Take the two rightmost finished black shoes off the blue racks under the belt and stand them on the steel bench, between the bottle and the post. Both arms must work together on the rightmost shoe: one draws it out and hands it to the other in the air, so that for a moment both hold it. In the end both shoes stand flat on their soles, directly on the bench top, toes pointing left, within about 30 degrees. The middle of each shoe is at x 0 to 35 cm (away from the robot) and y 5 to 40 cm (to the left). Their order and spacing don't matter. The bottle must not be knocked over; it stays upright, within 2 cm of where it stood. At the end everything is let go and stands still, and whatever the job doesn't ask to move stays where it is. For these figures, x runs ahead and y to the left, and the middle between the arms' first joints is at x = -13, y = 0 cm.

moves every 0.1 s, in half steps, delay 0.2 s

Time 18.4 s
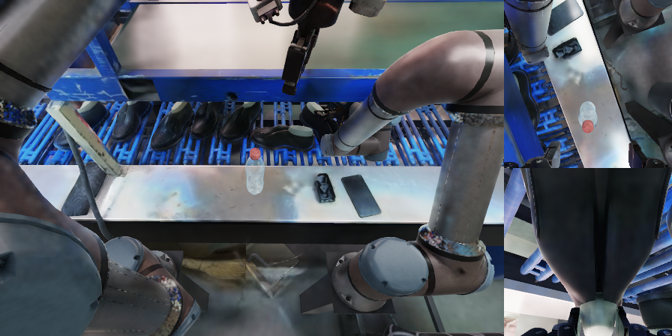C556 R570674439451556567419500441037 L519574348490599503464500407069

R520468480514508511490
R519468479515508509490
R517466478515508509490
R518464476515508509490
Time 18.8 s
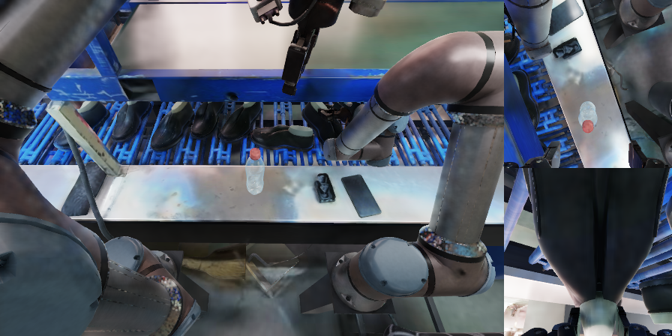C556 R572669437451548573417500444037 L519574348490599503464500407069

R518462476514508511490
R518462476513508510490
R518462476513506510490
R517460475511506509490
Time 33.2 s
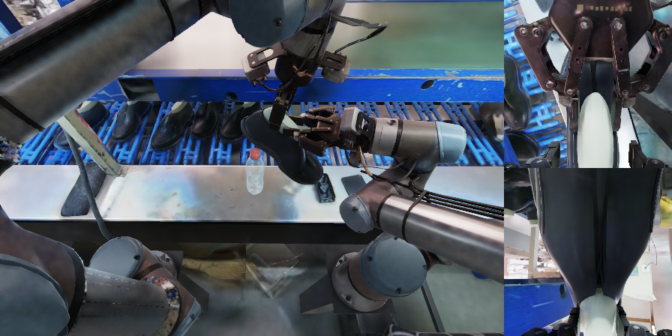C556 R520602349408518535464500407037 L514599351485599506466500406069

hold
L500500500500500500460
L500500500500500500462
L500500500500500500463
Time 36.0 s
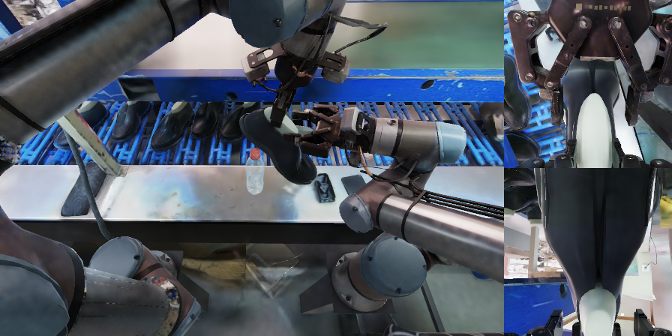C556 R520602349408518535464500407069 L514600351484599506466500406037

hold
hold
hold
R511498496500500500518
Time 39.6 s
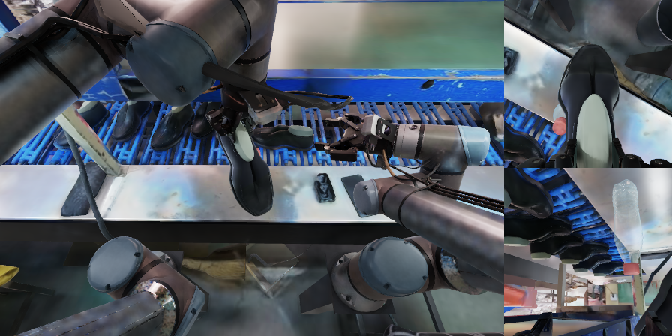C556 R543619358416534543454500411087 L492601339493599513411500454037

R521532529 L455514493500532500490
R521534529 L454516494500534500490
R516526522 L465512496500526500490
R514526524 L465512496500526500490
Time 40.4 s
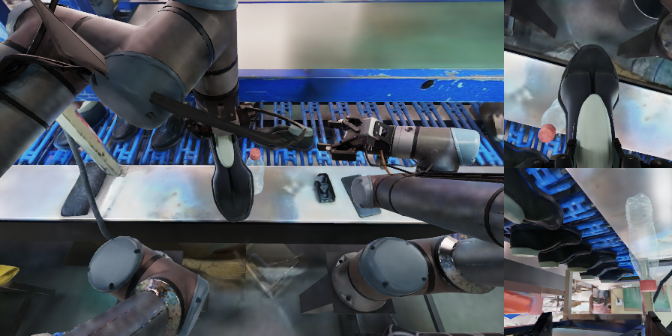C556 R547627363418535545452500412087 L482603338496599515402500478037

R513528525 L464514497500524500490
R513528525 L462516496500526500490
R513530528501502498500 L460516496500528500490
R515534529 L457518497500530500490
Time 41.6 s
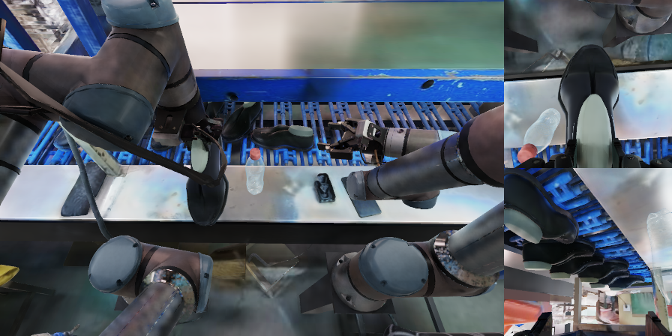C556 R551638373420536547450500414087 L468608338502599515401500512037

R511534531 L457518500500528500490
R510534533498502499500 L457520500500528500490
R509532530 L460518499500526500490
R509532530 L460518499500526500490
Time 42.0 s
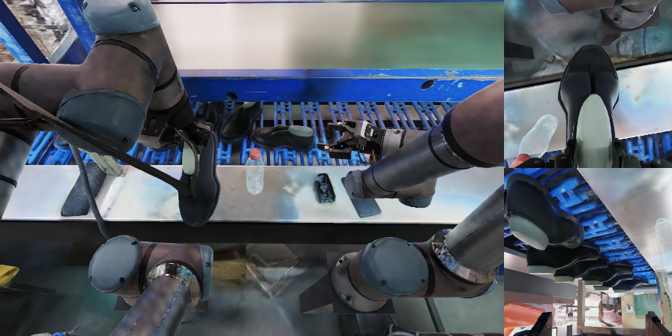C556 R553642376420537548449500414087 L463610338504599514403500522037

R508532532 L460518499500526500490
R510534533500500497500 L458520498500528500490
R509534535 L457520500500528500490
R508532532 L460518499500526500490
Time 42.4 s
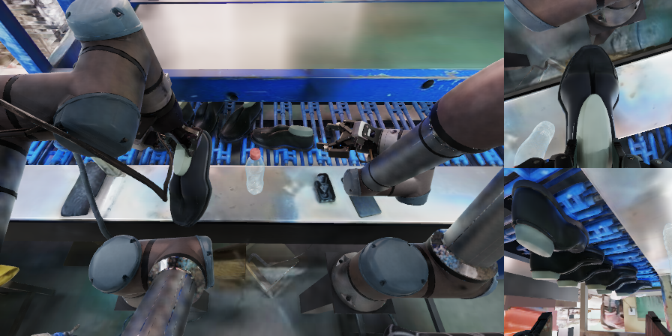C556 R554646380420537548448500414087 L458612338505599514406500533037

R510532533498500496500 L460518499500526500490
R510532533 L458518498500526500490
R510532536 L457520500500528500490
R509534537498500496500 L456520498500528500490
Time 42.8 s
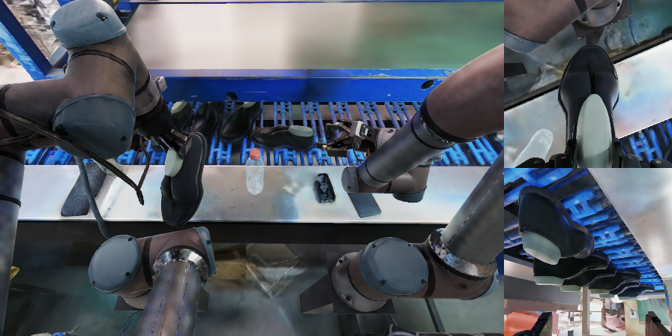C556 R555650384421538548449500414087 L453614338507599514410500543037

R509530535 L460520499500526500490
R509530535498498496500 L460520499500526500490
R509532535496498495500 L460520499500528500490
R509532537496496495500 L457520500500528500490
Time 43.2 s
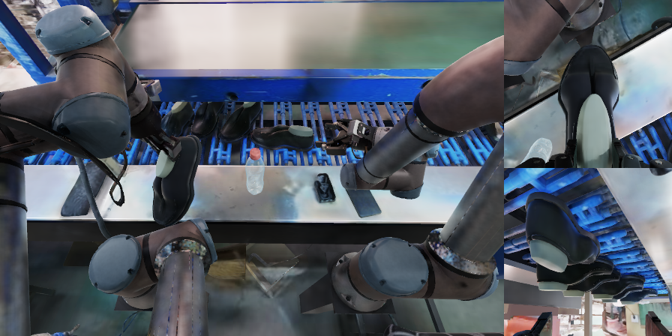C556 R556654388421540547449500414087 L448616338508599513415500553037

R509532537496496495500 L457520500500528500490
R510530536496496495500 L459518501498526499490
R510530536496496495500 L459518501498526499490
R509530537496496495500 L459518501498528499490
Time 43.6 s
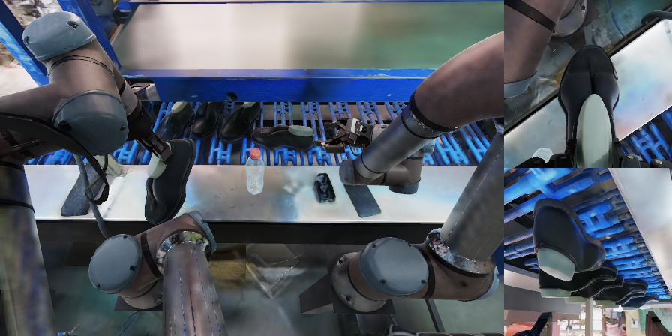C556 R557658392422542546450500413087 L442618338509599512422500562037

R509532537496496495500 L457520500500528500490
R508532539496496495500 L457520500500528500490
R507530536496496495500 L457520500500526500490
R509530537496494495500 L457520500500526500490
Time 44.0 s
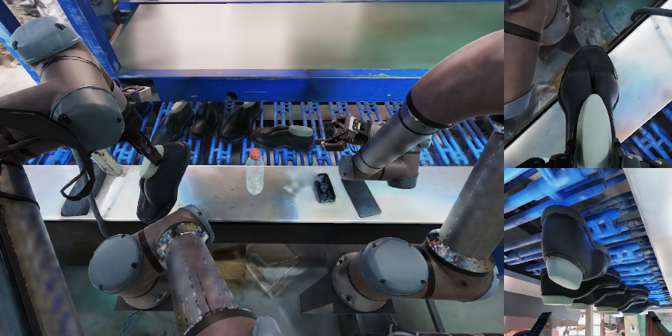C556 R558661396422544544451500413087 L437620339510599511429500571037

R509530537496494492500 L457520500500528500490
R510530539496492492500 L457520500500528500490
R509530540496492492500 L457522500498528499490
R509528537496494492500 L459520501498526499490
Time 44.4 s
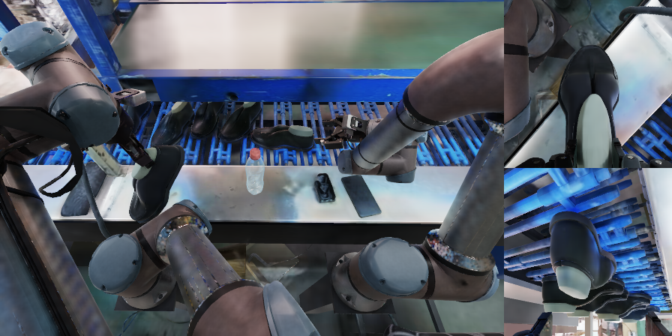C556 R558665400422547541453500412087 L432622339511599510438499578037

R509528537495494491500 L459520501498526499490
R509528537495492491500 L457520500498528499490
R510528539496492489500 L456520498500528500490
R510528539496492489500 L454522500500528500490
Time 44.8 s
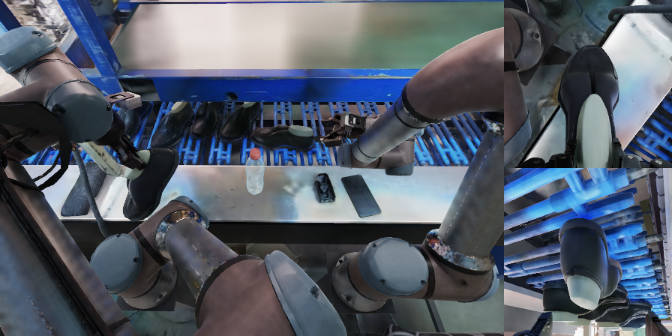C556 R559668405422550538456500410087 L427624339513599508447500585037

R509526537496492489500 L457520500500526500490
R508520529496494492500 L457520500500526500490
R505514519496496495500 L457520500500528500490
R503508510 L456520501500528500490
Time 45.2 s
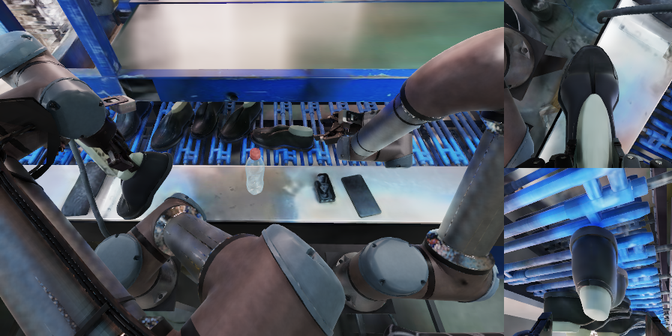C556 R560671409423554534459500409087 L422627339513599507457500590037

R501504506 L454522500500528500490
R500504503 L457520500500526500490
L457520500500526500490
L457520500498526499490
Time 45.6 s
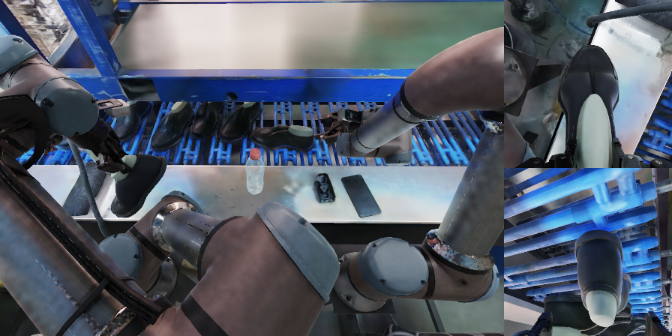C556 R561672411424556533460500408087 L416629339514599505467500595037

L456520501498528499490
L454520500498528499490
L457520500500528500490
L457520500500528500490
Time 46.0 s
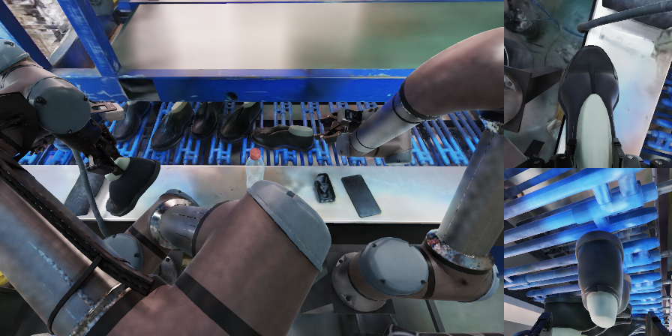C556 R561673411424556533460500408087 L411631339514599504478500598037

L457520500500528500490
L454520500500528500490
L454518500500528500490
L457518500500526500490
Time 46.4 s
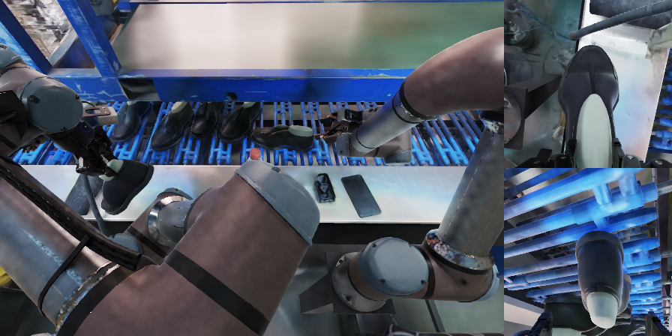C556 R561673411424556533460500408087 L406633339515599502489500599037

L476524499499524502490
L492530497499522504490
L508536496499520504490
L515532497499516504490
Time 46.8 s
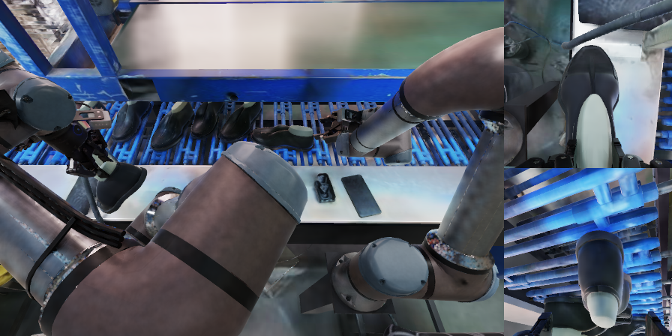C556 R561673411424556533460500408087 L401635339514599500500500600037

L525530497499512507490
L532524497499508507490
L539522495501504508490
L542522495501502508490
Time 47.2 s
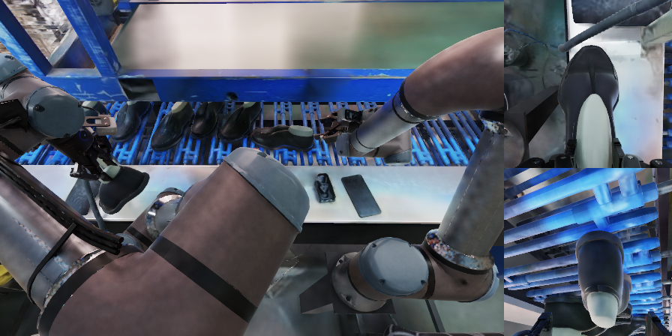C556 R561673411424556533460500408087 L402639339512599499507500600037

L545522494501500508490
L545522494501500508490
L546522496501500508490
L544520496499500507490
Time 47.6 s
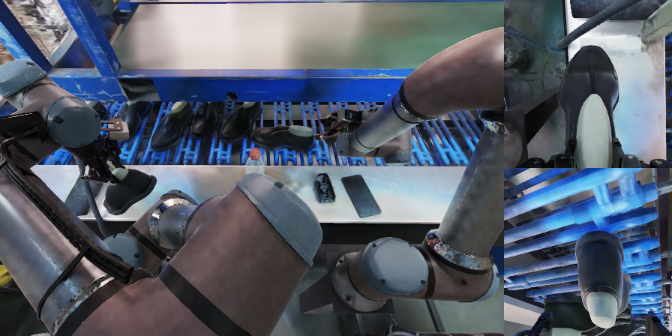C556 R561673411424556533460500408087 L407641339509600500508500600037

L542522495501502508490
L541522496501502508490
L541526496500502510490
L541526496500500510490
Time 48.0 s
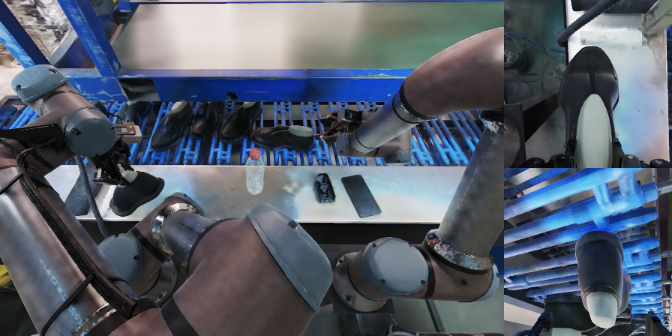C556 R561673411424556533460500408087 L413644338505600500508500600037

L542528495500500510490
L542528495500500510490
L542530495500500510490
L539528495501500508490
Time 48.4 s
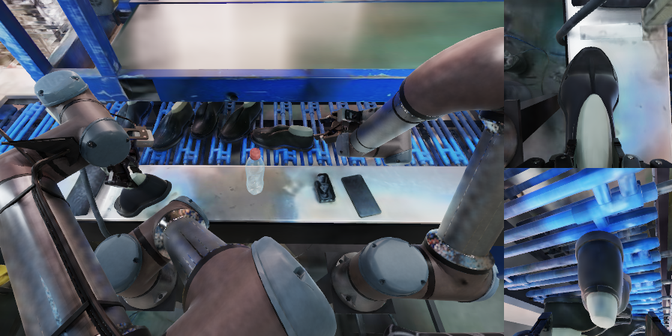C556 R561673411424556533460500408087 L417647338501600500508500600037

L539530495501500508490
L536530495501500508490
L536532495500500510490
L536534495501500511490
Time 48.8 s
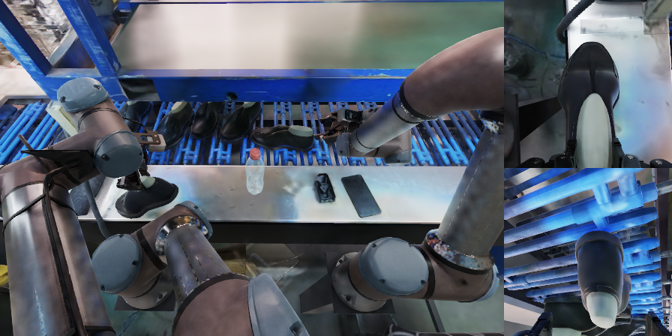C556 R561673411424556533460500408087 L421650338498600500508500600037

L536536495501500511490
L536538495500502510490
L536538495500502510490
L535534494500502510490
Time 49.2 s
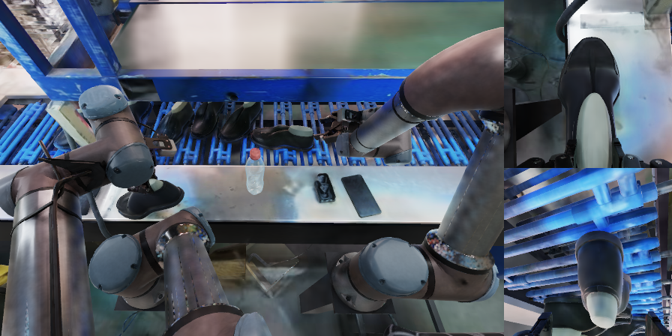C556 R561673411424556533460500408087 L426653337493600501508500600037

L534536496500500510490
L532536495500500510490
L531536496501500508490
L529536495501500508490
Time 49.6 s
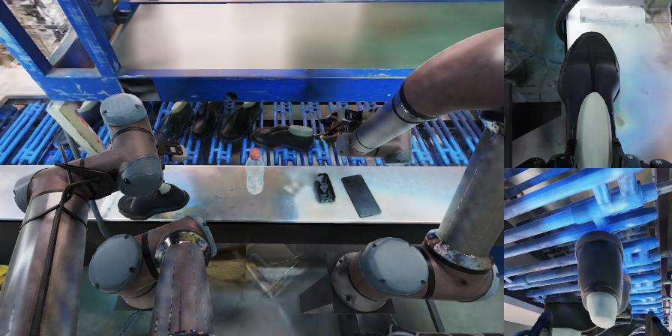C556 R561673411424556533460500408087 L430658337488599501508500600037

L526534495501500508490
L524532496501500508490
L521530496499500507490
L521526496499500507490
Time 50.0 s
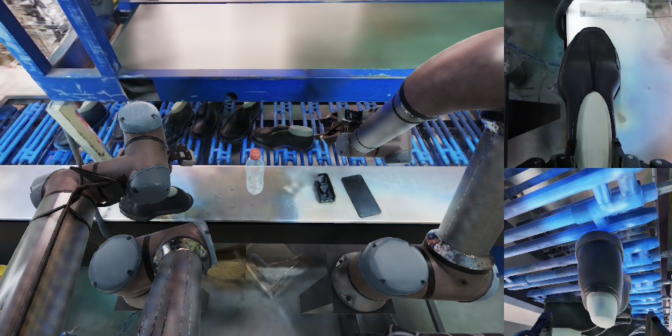C556 R561673411424556533460500408087 L433661337485599502508500600037

L518524496499502507490
L516522495
L515520497
L514518495499500504490
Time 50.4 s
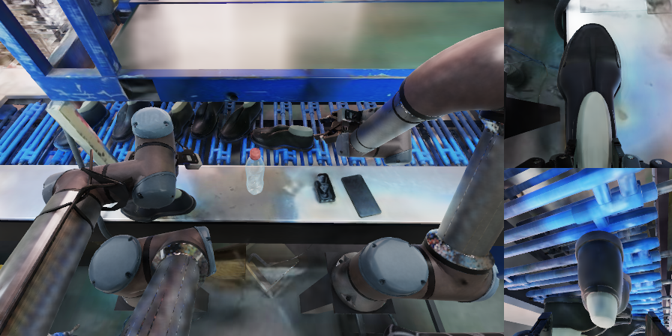C556 R561673411424556533460500408087 L435664337482598502508500600037

L512516497
L510516497
L508514496499500504490
L508514496
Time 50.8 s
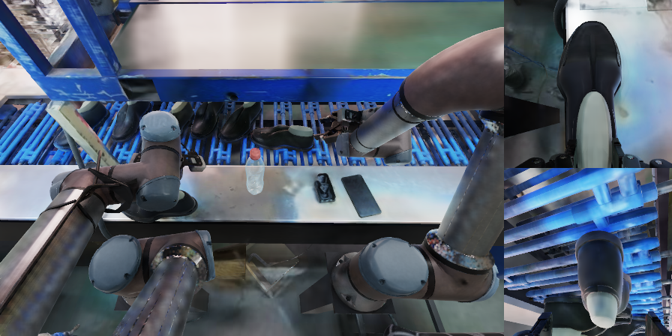C556 R561673411424556533460500408087 L437666336480598502508500600037

L508512496
L508512496
L507512498
L505510496500500503490
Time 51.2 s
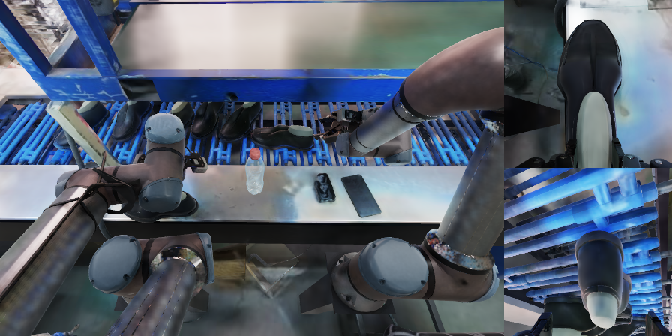C556 R561673411424556533460500408087 L438667336479598502508500600037

L505510496
L505508496
L505508496
L505508496
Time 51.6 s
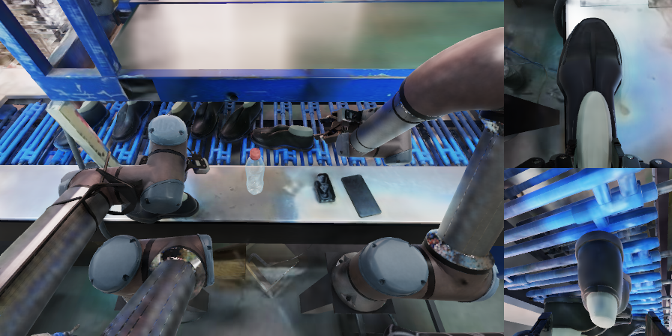C556 R561673411424556533460500408087 L438668336478598502508500600037

L505510496499502502490
L505510496
L505510496
L504508498500500503490
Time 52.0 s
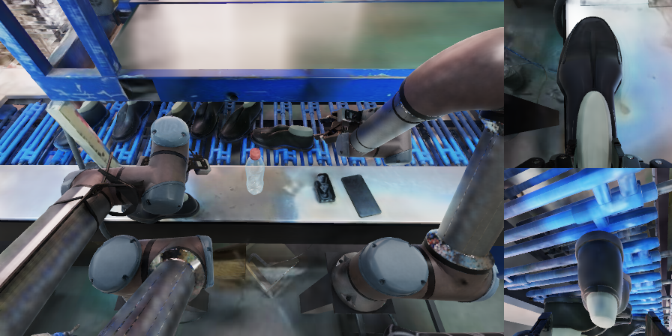C556 R561673411424556533460500408087 L439669336478597502508499600037

L504508498
L502508497
L502506497499500502538
L502504497499500502538
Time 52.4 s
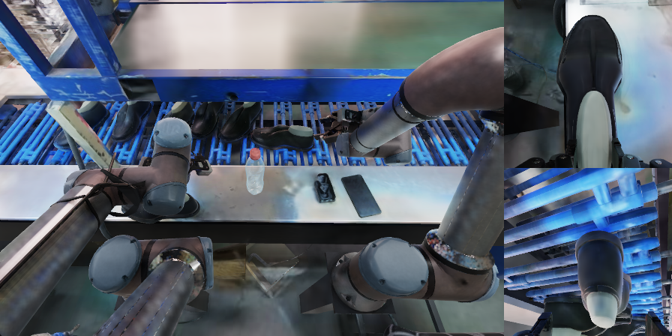C556 R561673411424556533460500408087 L440670336477597502508499600036

L501504496499502502538
L500504497499502502538
L500502497499502502529
L500502497500500500513
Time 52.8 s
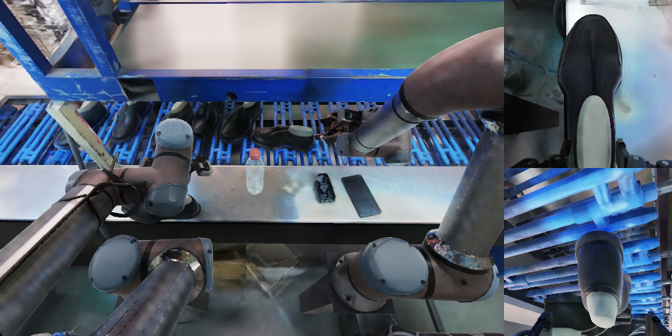C556 R561673411424556533460500408087 L440670336476597502508500600053

hold
hold
hold
hold
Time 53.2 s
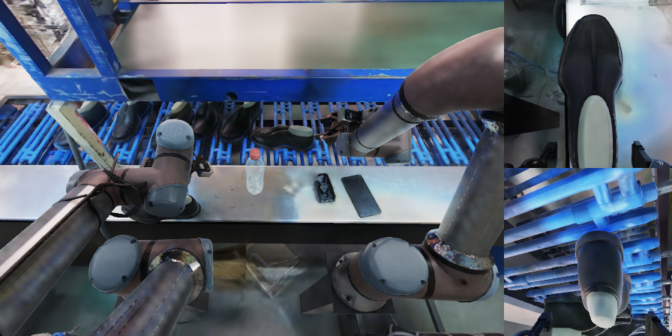C556 R561673411424556533460500408087 L440670336476597502508500600074

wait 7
R490502503500498500500 L502488501
R478506506500496497500 L504478501498500499500
R467510507500492497500 L507466501500500497500
R460514509498492496500 L509458502499500494500
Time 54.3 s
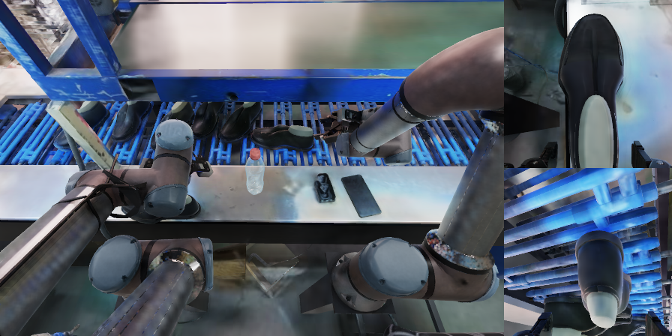C556 R561673411424556533461500408087 L440670336476597502508500600074

R455516508498490496500 L510454500
R454518510496490495500 L510452500
R464514507498492496500 L507462501
R463514509498492496500 L504460501500500497500
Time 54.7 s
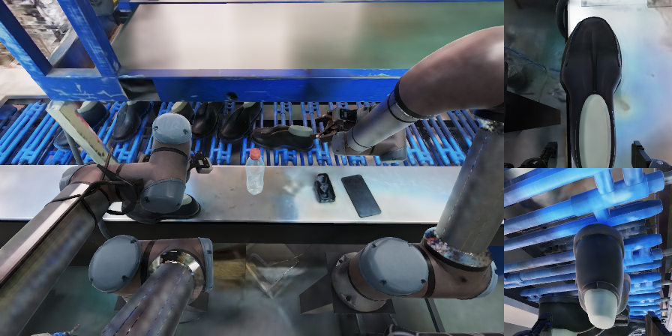C556 R556673412424557530464501407087 L441666336478598502508500600074

R464514507498494496500 L503460500
R461516508498494496500 L503458500
R462516506498494496500 L502458501
R462516506497494498500 L502460501
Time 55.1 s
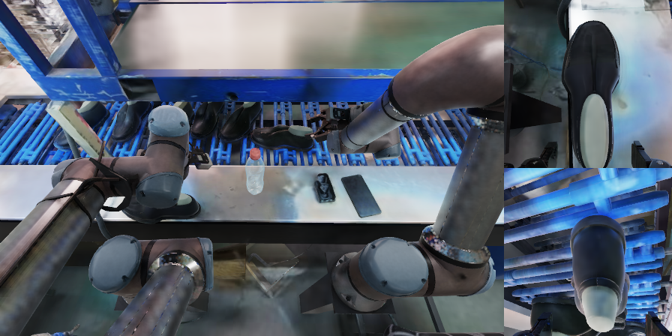C556 R552675413424559527467501406087 L441661336479598501508500600074

R467514507497494498500 L500464500
R469512507497494498500 L500468500
R471512505497496498500 L500470500
R476512504 L499474502
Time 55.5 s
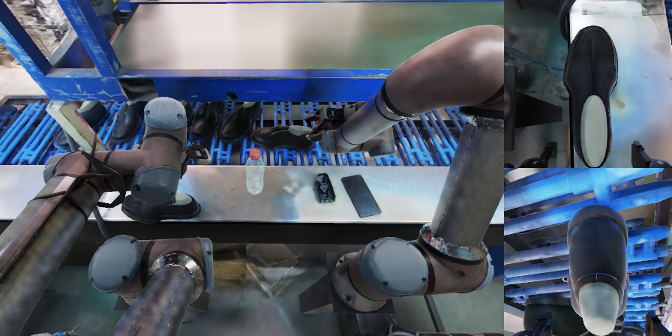C556 R547676414424560525469501405087 L441656336479598501508500600074

R480510502497496498500 L499476502
R486508502 L500478503
R490506500 L502480501
R493506499 L502482501
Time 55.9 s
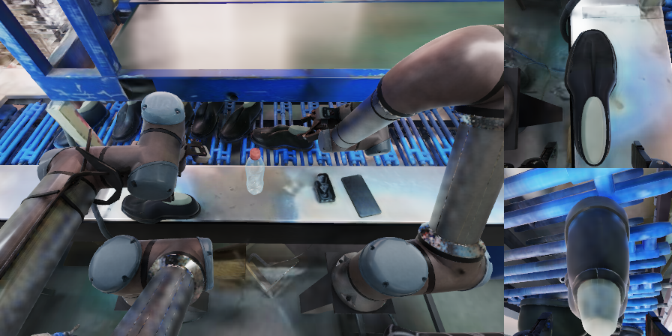C556 R544677415424561523471500404087 L441653336479598501508500600074

R496506499 L500484500
R496506499 L500486500
R497506500 L500486500
R498504499 L500488500
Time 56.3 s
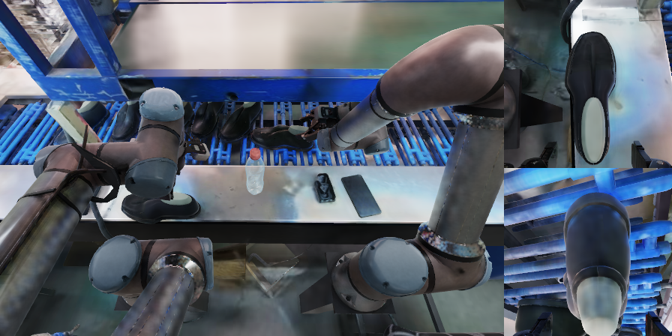C556 R544677415424561523471500404087 L441651336479598501508500600074

L502488501
L502490501
L502490501
L502490501
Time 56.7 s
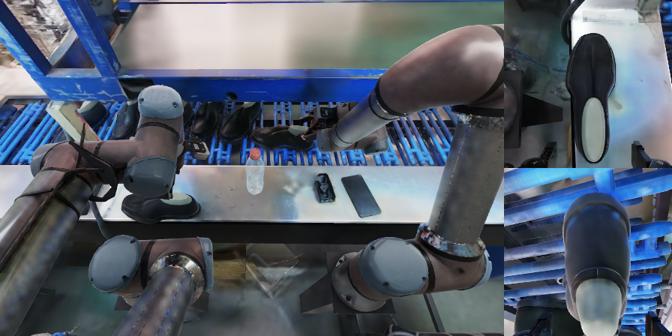C556 R543678415424561522472500404087 L441650336479598501508500600074

L500492500
L500494500
hold
R500500500501500498460
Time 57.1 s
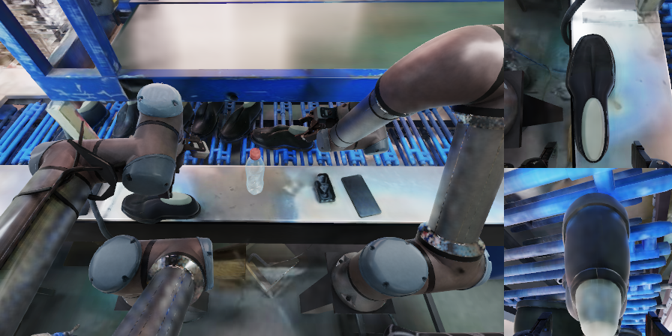C556 R543678415424561522472500404087 L441649336479598501508500600074

R500500500501500498460
R500500500501500498460
hold
R500498500502500501460
